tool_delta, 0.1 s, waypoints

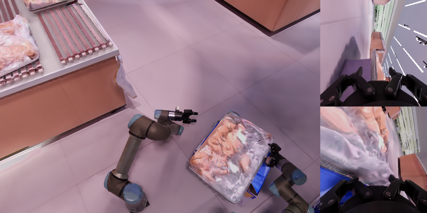R 691 1357 605, -13 57 81, 21 -78 59, 88. L 265 1392 884, 100 0 -9, 0 -100 6, 87. Camera 1600, -1 82 58, 100 1 0

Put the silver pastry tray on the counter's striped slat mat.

R518506518501500499500 L499500501500500500500
